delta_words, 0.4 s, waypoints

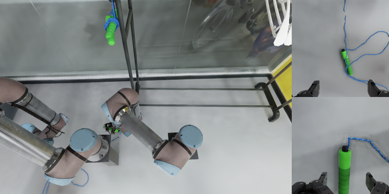R -318 1420 469, -29 95 9, -29 0 -96, 75. L -724 1140 252, -12 99 -6, 33 -2 -94, 87. Camera 1506, -1 87 50, 100 1 0

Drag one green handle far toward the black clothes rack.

R right 9 down 73 near 3 tipaway 0 close 4 L right 0 open 1
